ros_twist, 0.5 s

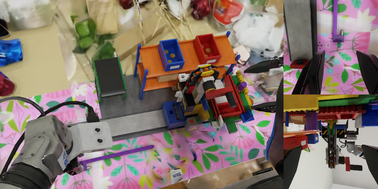R 241 -173 138, 24 90 -36, -97 26 0, 80. L 209 208 66, -1 -20 -98, -100 3 0, 42. Camera 20 194 715, 40 -21 -89, -28 -95 10

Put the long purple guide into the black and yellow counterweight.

right_twist: {linear: {x: 0.000, y: 0.000, z: 0.000}, angular: {x: 0.00, y: 0.00, z: 0.00}}
right_gripper: {position: 0.081}
left_twist: {linear: {x: -0.002, y: -0.010, z: -0.058}, angular: {x: 0.03, y: 0.01, z: 0.00}}
left_gripper: {position: 0.041}
